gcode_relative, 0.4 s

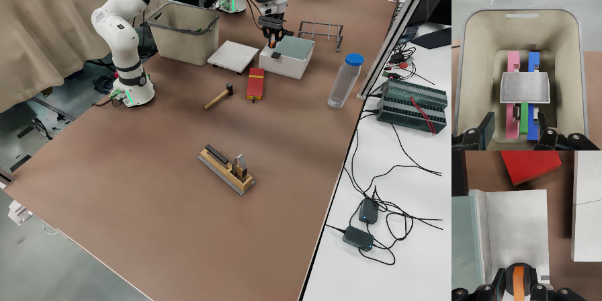R 460 69 105, 0 -1 -100, -100 0 0, 30. L 23 -52 327, -33 -4 -94, -10 99 0, 50. Camera 862 -1147 851, -31 50 -81, 88 48 -3

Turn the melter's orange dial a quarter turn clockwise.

T1 G91 G1 X0.1 Y0.8 Z0.8 A0.0 B0.0 C0.0 S30.0
T2 G91 G1 X0.0 Y0.0 Z0.0 A0.0 B0.0 C0.0 S49.8
